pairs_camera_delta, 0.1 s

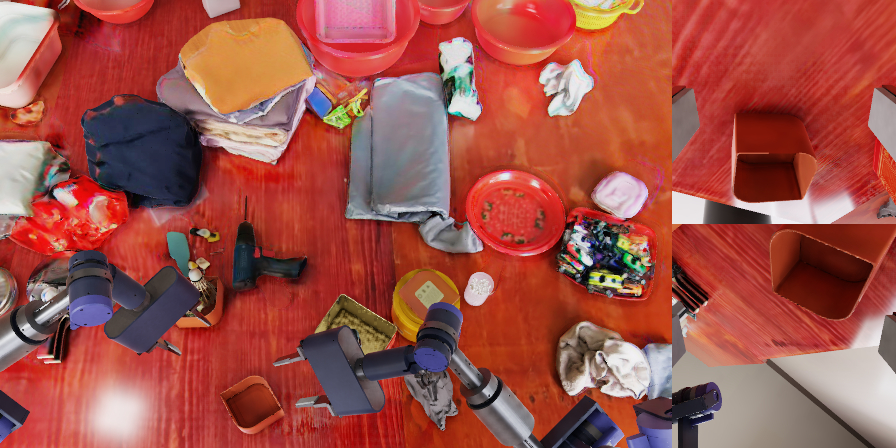R -82 294 1113, -75 29 59, 45 88 13, 83. L -288 219 1178, 32 50 81, 70 -69 16, 72. Camera 1284, -1 -47 -88

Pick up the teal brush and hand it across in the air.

R: position x=+0 y=-27 z=-3 rotation rx=+13.3 ry=-1.6 rz=-8.8 grip=-5 | L: position x=-10 y=-49 z=+17 rotation rx=+11.9 ry=-5.2 rz=+10.0 grip=-7
